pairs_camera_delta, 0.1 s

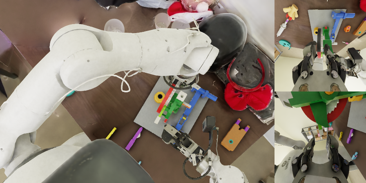R 96 123 1074, -73 -63 28, 3 38 93, 38. L 132 -34 1074, -6 26 96, 86 51 -8, 23. Camera 1264, 0 -17 -98

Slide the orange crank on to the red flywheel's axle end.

R: position x=+7 y=+0 z=-2 rotation rx=-0.1 ry=+8.2 rz=-5.5 grip=+2 | L: position x=-15 y=-7 z=-27 rotation rx=-2.2 ry=+3.8 rz=-0.8 grip=+1
